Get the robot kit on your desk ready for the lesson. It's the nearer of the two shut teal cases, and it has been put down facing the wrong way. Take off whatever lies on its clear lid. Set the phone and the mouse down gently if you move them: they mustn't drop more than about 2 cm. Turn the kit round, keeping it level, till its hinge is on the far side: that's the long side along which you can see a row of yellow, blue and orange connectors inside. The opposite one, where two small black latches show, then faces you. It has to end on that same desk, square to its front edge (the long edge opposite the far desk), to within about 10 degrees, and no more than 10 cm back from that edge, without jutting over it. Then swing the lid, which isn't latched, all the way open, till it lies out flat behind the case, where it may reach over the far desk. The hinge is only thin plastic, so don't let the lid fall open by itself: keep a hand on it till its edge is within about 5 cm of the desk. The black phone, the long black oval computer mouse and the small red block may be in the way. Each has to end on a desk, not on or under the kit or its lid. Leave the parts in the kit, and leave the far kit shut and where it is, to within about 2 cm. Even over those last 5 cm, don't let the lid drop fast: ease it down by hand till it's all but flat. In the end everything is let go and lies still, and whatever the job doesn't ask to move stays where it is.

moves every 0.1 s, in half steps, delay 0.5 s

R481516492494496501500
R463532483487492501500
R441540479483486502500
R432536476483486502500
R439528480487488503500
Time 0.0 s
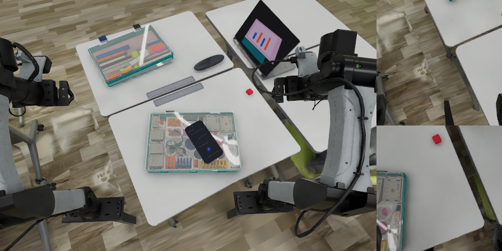C563 R581634347497589546600500507098 L405634342496589546600500507098

R440530482485490501500
R438536484484488500500
R432542485482486498500
R430546484480486498500
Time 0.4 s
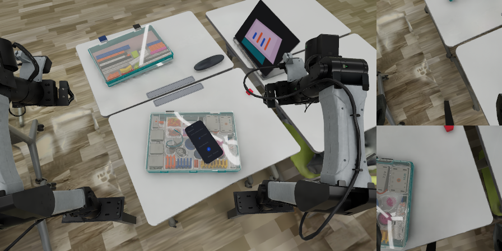C563 R576639345494592539599501513098 L405634342496589546600500507098

R428544484482486496500
R432538485485488495500
R431538487485488493500
R431540488487490493500
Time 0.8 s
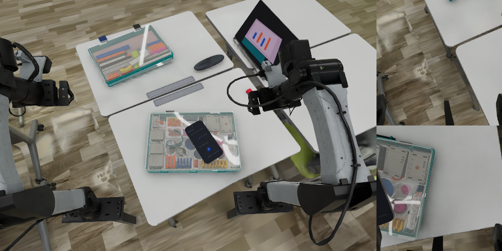C563 R563645341489595528597504524098 L405634342496589546600500507098

R433540489487490493500
R428532492491490494500
R421524496495490493500
R420518502497490495500
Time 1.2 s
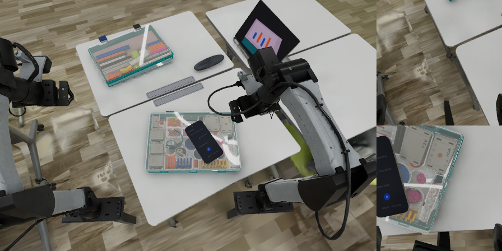C563 R550652338488598516593505535098 L405634342496589546600500507098

R423516505499494496500
R428510508503496497500
R437508506503496497500
R445506508
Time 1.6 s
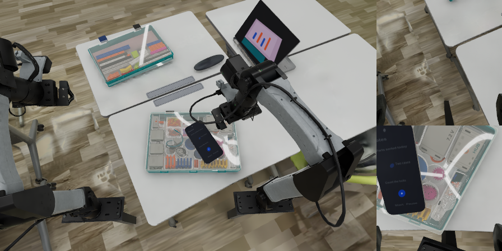C563 R539659334492599506590505544098 L405634342496589546600500507098

R457500511506500501500
R469502509506502501500
R477502511
R481506510504502501500
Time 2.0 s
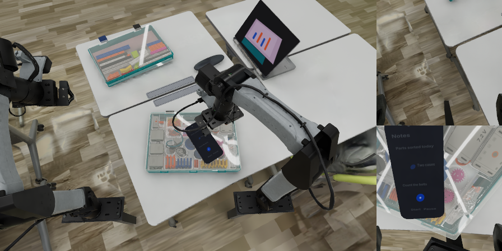C563 R528665332497600500587503550098 L405634342496589546600500507098

R485510505
R487514503
R487516501500500498500
R492520498
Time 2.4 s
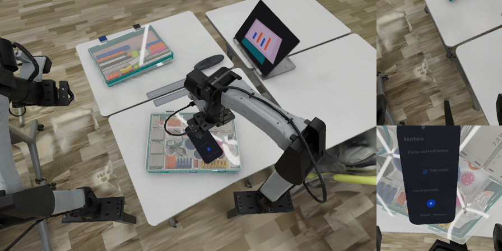C563 R523668331499600498586501551098 L405634342496589546600500507098

R492516498
R494510499
R494506501
R495506503
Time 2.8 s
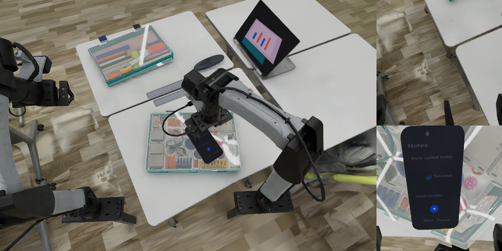C563 R521669332499600499586502550098 L405634342496589546600500507098

R495506503
R495504503
R496504501
R498502502
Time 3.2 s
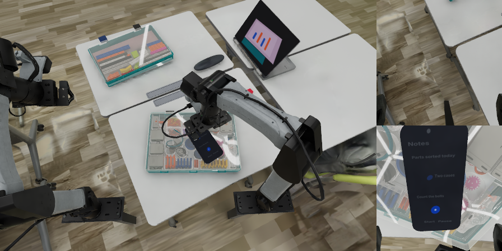C563 R521671331499600498586501550098 L405634342496589546600500507098

hold
hold
hold
R496530499
R494558499
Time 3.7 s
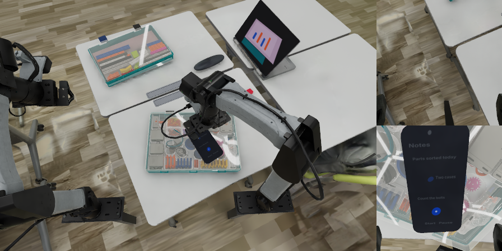C563 R520671331500600499586501550098 L405634342496589546600500507098

R500556492
R504552493
R503546497
R503544495
R505536495
R503526497
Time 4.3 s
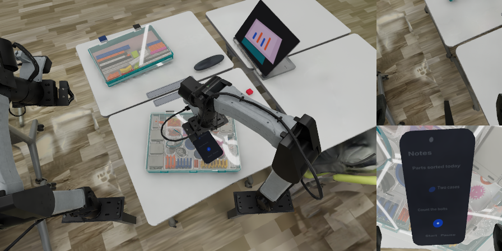C563 R519677332499600500586501550098 L405634342496589546600500507098

R503520497
R502518498
R502518498
R502514498
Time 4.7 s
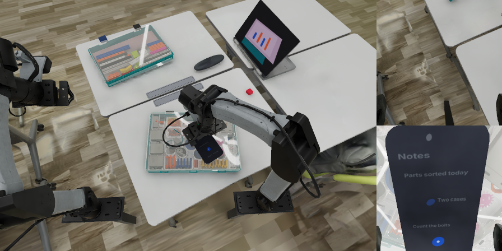C563 R519685332499600500586501550098 L405634342496589546600500507098

R503514497
R500516498
R502516498
R503510497
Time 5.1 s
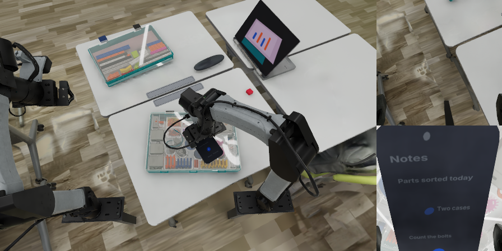C563 R519689331500600500586501550098 L405634342496589546600500507098

R503504497
hold
hold
hold
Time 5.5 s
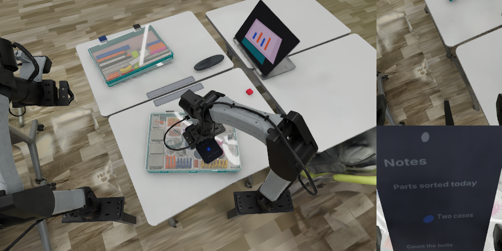C563 R519691331499600500586501550098 L405634342496589546600500507098

R500500500498500500495
R500500500498500500495
R500500500500500500490
R500498500500500500490
R500498500500500500490
R498498500500500500490
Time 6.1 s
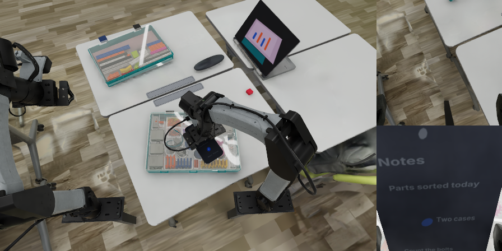C563 R520692331500600499586500550097 L405634342496589546600500507098

R498498500500500500490
R498498500500500500495
R498498500500500500495
R498498500500500500495
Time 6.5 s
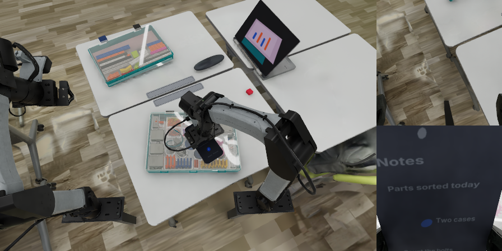C563 R520693331500600499586500550084 L405634342496589546600500507098

R498498500500500500505
hold
hold
R490470510505500505500
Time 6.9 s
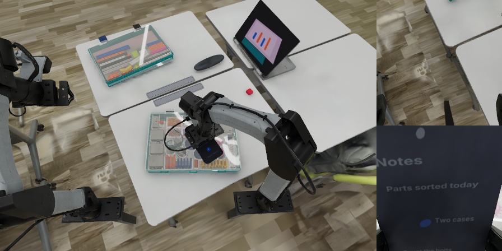C563 R520693331500600499586500550083 L405634342496589546600500507098

R481442518508500510500
R478440524511500513500
R495430530513500513500
R523422526512498511500
R527418527512498511500
R545436529513496513500
R561462522510492509500
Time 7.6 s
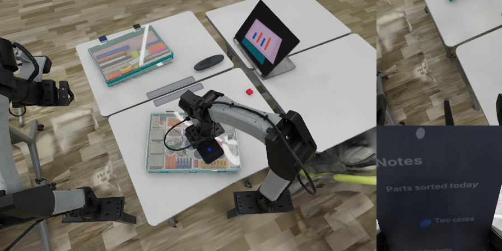C563 R520690331501600498586500550083 L405634342496589546600500507098

R579484512503490503500
R569496501500490500500
R573498502500490500500
R580492508503492503500
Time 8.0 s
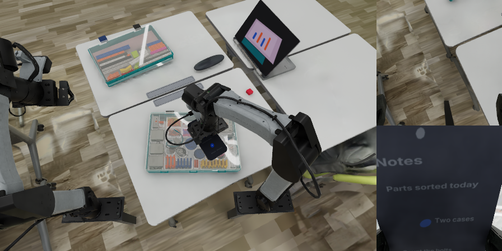C563 R523683332501600499587500550083 L405634342496589546600500507098

R591488513505492503500
R566488509505490503500
R564490508505490503500
R574492509506492501500
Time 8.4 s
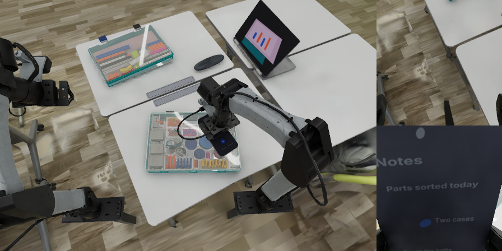C563 R533682335500600499587500550083 L405634342496589546600500507098

R588490510506496501500
R590488512506494501500
R590490512506494501500
R590492510506492501500
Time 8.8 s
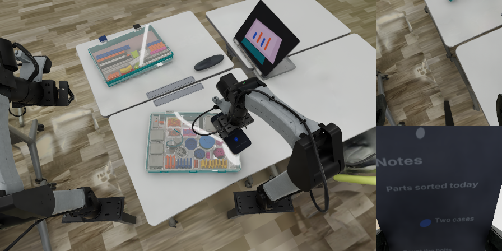C563 R545682337500600499587500550083 L405634342496589546600500507098

R587488516506492501500
R585484523508492500500
R583480533511492498500
R562478533511490498500
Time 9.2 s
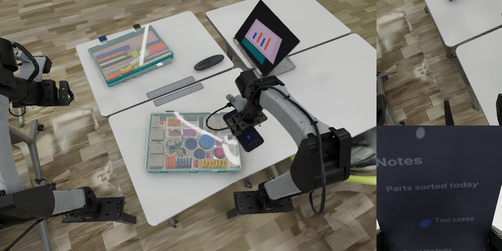C563 R558682339500600499588501548083 L405634342496589546600500507098

R566484535511490498500
R574492533511490498500
R589496534511492498500
R563492529511490498500
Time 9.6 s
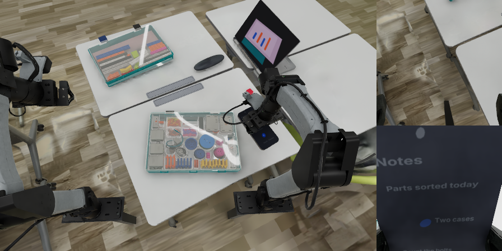C563 R573682341500600499589501546083 L405634342496589546600500507098

R535516518506482499500
R517542508504474499500
R512570494498470502500
R509568477491476502500
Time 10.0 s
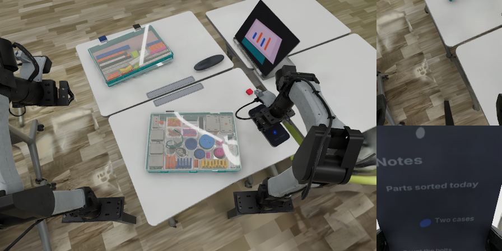C563 R584682344500600500589500546083 L405634342496589546600500507098

R508566481493482503500
R508564492498488502500
R506556491498494502500
R505544487
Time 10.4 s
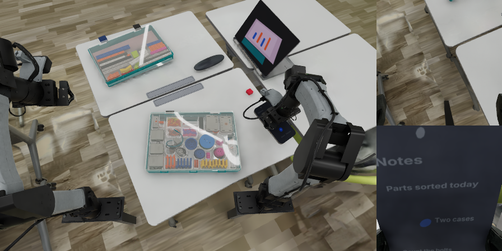C563 R589686348501600504585498553083 L405634342496589546600500507098

R506532491
R507528495
R506532491
R507532489
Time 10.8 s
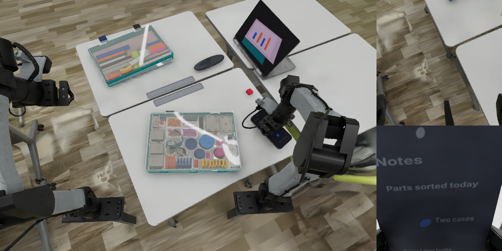C563 R590698347500600500580500560083 L405634342496589546600500507098

R505524487
R505514487
R506508491
R508504494
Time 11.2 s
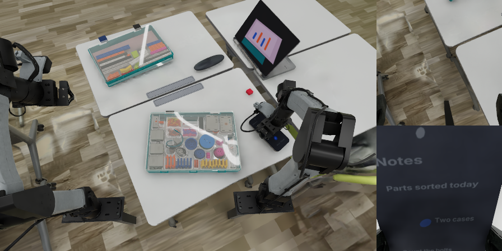C563 R590702346500600500580500560083 L405634342496589546600500507098

R507504495500498500515
R507504495500498500515
R507504495500498500509
R505504495
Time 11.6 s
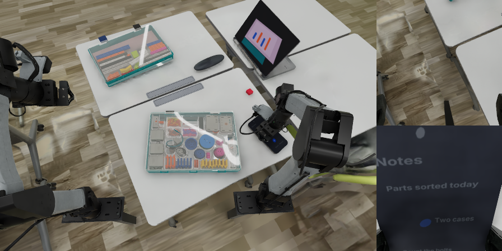C563 R590706345500600499580501560083 L405634342496589546600500507098

R503504495
R501502494
R502474511504500499500 L508508494498502500500
R503446525511500498500 L518516486494504499500
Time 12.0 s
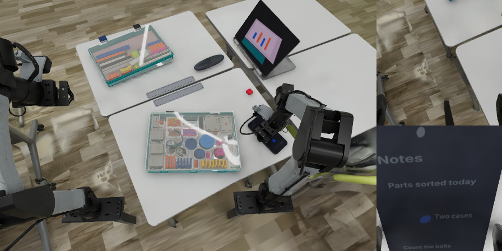C563 R590706345500600499580501560097 L405634342496589546600500507098

R504430536515500497500 L519516482494504499500
R496414546519488496500 L532518475494506499500
R482410543517476498500 L543524463494508499500
R475420537513464497500 L553532455492510498500
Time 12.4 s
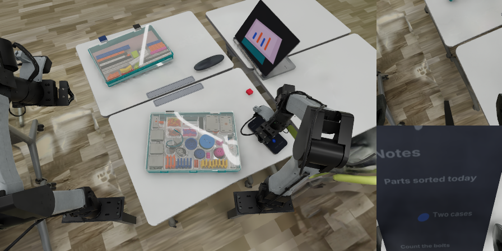C563 R590707345500600499579501561097 L405634342497589546600500507098

R468430540513454497500 L556534453490512500500
R468442540511450498500 L557536456488514499494
R467450538509448498500 L557540456488514499494
R464458539506448499500 L556542453488514499494
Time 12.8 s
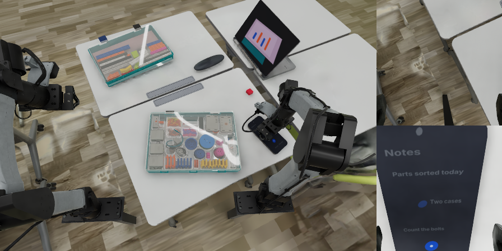C563 R591701346500600500579500561097 L407638341499591541600499504098

R461468536504446499500 L556540453487516501500
R461474538504446499495 L555538457489518502500
R459476536502446498495 L554538459489520502500
R459474536502446498495 L552536461491520504500
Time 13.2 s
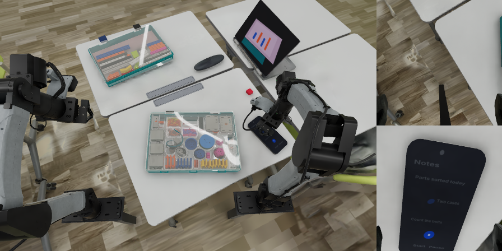C563 R586693349500600501563499577097 L419646333504594533600498494094

R459472536504446499500 L551534464493520505500
R459472536504446499500 L548534468493520505494
R459472536504446499500 L546536469493520505494
R457472535504446501500 L546538469492522506500
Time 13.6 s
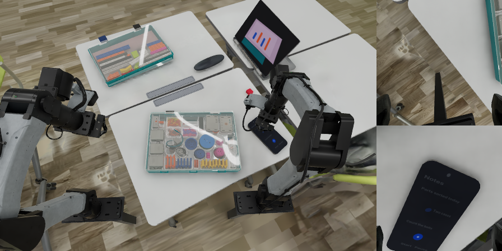C563 R581689353500600501541499591094 L429655325508597523598496481090

R457474535504446501500 L546540469490522508500
R455472535504444501495 L546540469490522510500
R453472535504444501495 L545544471490522510500
R453472535504444501495 L543542471491522510500
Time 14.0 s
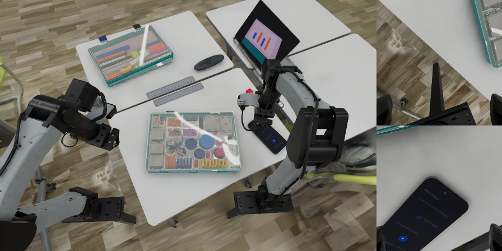C563 R576687357500600501518499598091 L438661320509598515595496469087

R453474535504446501500 L543540471493522511500
R451476534502446500500 L543540471493522511500
R452476532502448500500 L542538470495520511500
R463480527504460501500 L527528479498512510500
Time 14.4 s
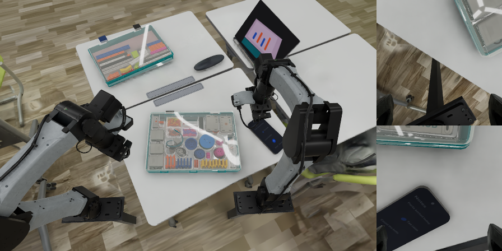C563 R570684361500600501488499599087 L447669313507600507588497452085

R470490514500466500500 L522524484498508508500
R474498506498472500500 L519524488499506506500
R474504504496474499500 L520526486499508506500
R476502505496476501500 L515524487499506506500
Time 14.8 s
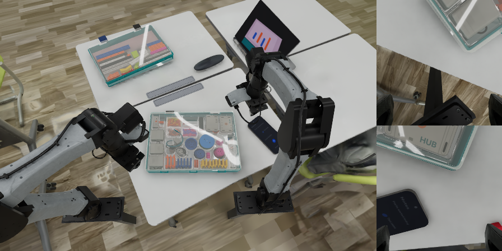C563 R565682365500600501465499594084 L454675308503600501580499441085

R480498506498480502500 L514518491499506506500
R481498512500484500500 L511514496
R482500516504488501500 L510510500502502500500
R483502519504490501500 L510508502
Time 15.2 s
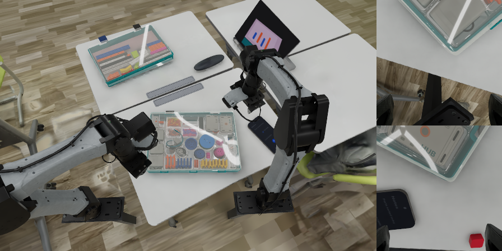C563 R561682367500600499447501585084 L459681304499600499575500434085

R485504519504490501500 L508510502504500499500
R485504519504492501500 L508508502
R486500517504494501500 L504506501
R487496513 L502504500
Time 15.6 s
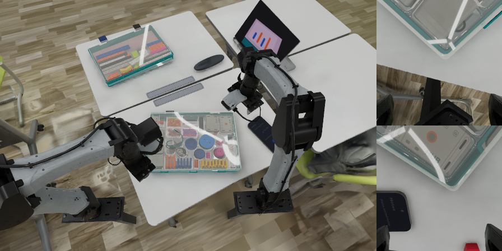C563 R559684367501600497440503580084 L462683302496600497572500431085

R487494511
R487494511
R487494511
R487494511
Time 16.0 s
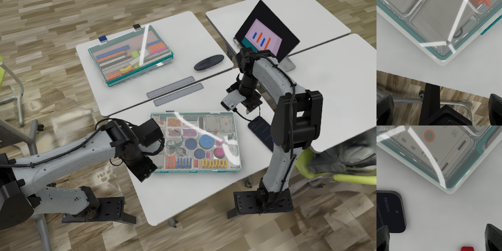C563 R559686368501600497438503578084 L463685303498600498572500431085

R489492512
R492494506
R497496503
hold
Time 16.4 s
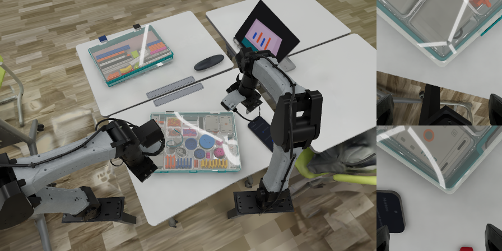C563 R559686368501600497437503578084 L463685303498600499572501431085

hold
hold
hold
hold
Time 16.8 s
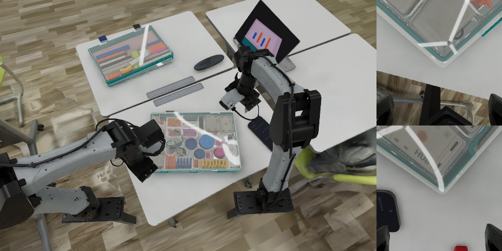C563 R558685369501600498436502577084 L463685303497600499572502431085

R501528488496500501500 L504518501
R499558475492500500500 L506542501
R501580459486498499500 L503552497
R502592453484498498500 L499564496
R502596464488498499500 L499576496
R503578470490500498500 L497564495
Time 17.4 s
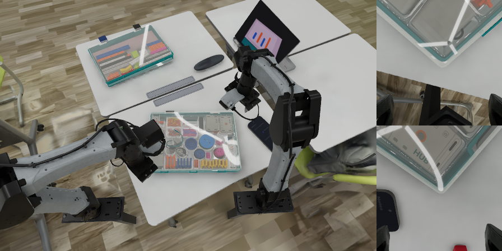C563 R557685369501600499436501577084 L463685303497600499572502431085

R496566462488500497500 L498550500
R490554461492500498500 L509540512
R485538456494500499500 L528520531503498497500
R482522451496502499500 L539500546504496493500
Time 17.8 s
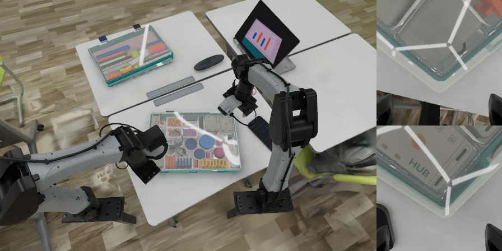C563 R557694368501600498436502577084 L465693303498600500572501431085

R486510460 L541488546506498491500
R491506451493506503500 L531480554510500490500
R491506439488506506500 L522478558515504489500
R488508409481512510500 L512472581519512488500
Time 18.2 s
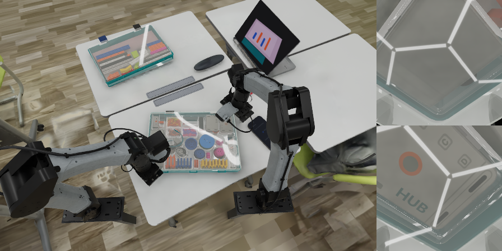C563 R556704367501600498435502576084 L466704304498600500572501431085

R484514381476518515500 L505468597523518489500
R479516386474514517500 L507466594525516489500
R477516376474518517500 L508466592523522489500
R479512364475524519500 L508464592520530486500
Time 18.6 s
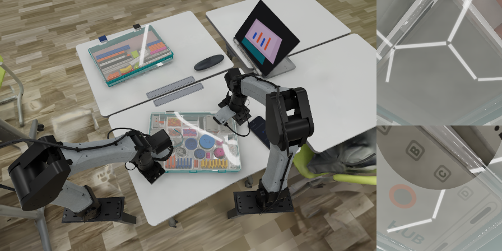C563 R554707365502600500436501577084 L467707306496600498573502431085

R476510371475520519500 L514468585520526486500
R472516371477524519500 L517466590520532486500
R472516369479530520500 L518466594518536486500
R470516380479524520500 L521466587518530486500
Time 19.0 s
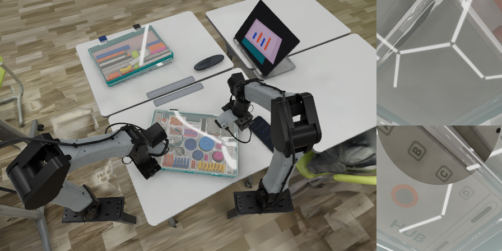C563 R557706359503600501446501584084 L464706310497600498565500424085

R464512379479526520500 L522464593518536486500
R460510376481530520500 L520468601518540486500
R456508367481538520500 L520472613516548483500
R451506370481542520500 L521468615516550483500
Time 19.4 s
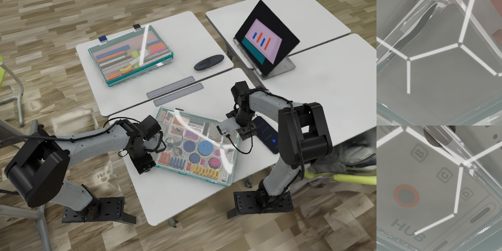C563 R559706349503600499457502590084 L460706315498600499555500417085

R443506379481544520500 L524472620514552483500
R443506382481546520500 L526470619514554483500
R440504386481548520500 L534470614512556482500
R442504386480548518500 L539470609511556480500
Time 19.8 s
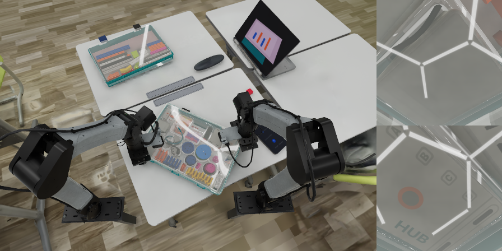C563 R560706335502600499477501597084 L457705324497600499537500407085

R443506391482550516500 L547472599509556479500
R444510393484554515500 L553474590507556479500
R448514396487556511500 L558480581506556481500
R449512400488558508500 L560484577506554481500
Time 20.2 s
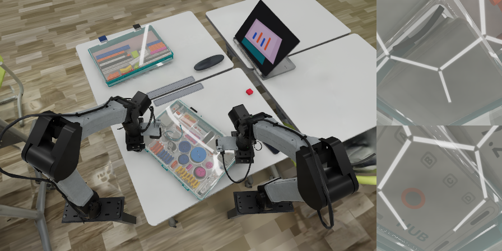C563 R556705322501600499499501600084 L454705338498600500513500401085

R442506411490562508500 L568490571504554480500
R436504420492564508500 L574488564504556482500
R426500430493564511500 L582488553502556482500
R419498441495562513500 L586486544502554482500
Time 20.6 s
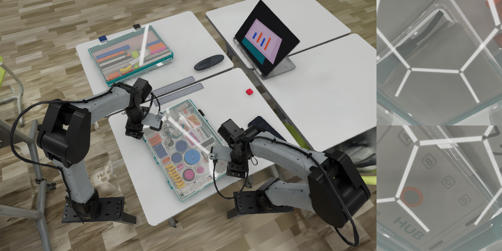C563 R549705309500600499521501598084 L455704351499600501486501401085

R434494458495548513500 L578490528502540482500
R440488466495544513500 L574490519500536482500
R442484468497540514500 L575496513498534483500
R440482474499534514500 L571496512498532483500
